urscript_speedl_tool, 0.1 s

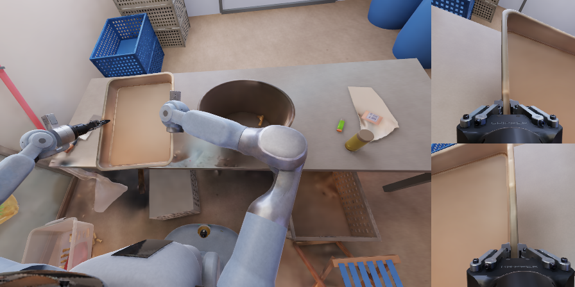R -299 686 495, -37 78 51, 92 37 10, 12. L -640 679 500, 24 65 72, 93 -36 1, 12. Camera 1380, -11 89 44, 99 12 0

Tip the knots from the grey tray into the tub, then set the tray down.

speedl(in_tool([-0.019, 0.002, 0.048, -0.02, -0.14, 0.03]), a=5) # right
rq_move(255) # right
speedl(in_tool([-0.029, -0.034, 0.038, 0.03, -0.13, -0.04]), a=5) # left
rq_move(255) # left
